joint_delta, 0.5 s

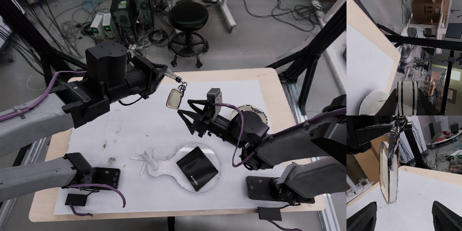R joints 52 94 11 82 -7 22, 211 -6 158, 51 86 -2, 79 -48 -38, 56. L joints -39 65 41 0 2 -90, 292 68 234, 69 -60 -40, 31 -25 92, 13. Camera -35 7 616, 43 5 -90, 6 -100 -3

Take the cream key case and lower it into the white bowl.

R499544566531458503499 L500500500500500500487
